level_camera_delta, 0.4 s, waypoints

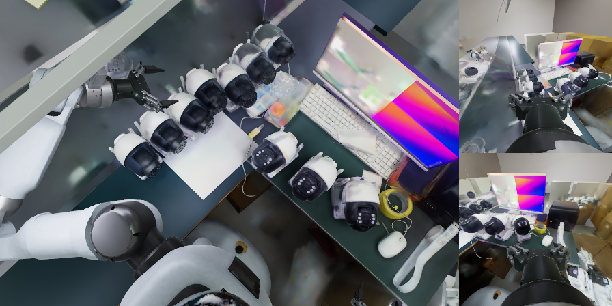R 421 958 -141, 39 57 73, 88 0 -47, 102. L -162 802 416, 74 56 36, 42 2 -91, 102. Camera 1182, 0 96 26, 100 0 0

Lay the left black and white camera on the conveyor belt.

L515505494502514507500
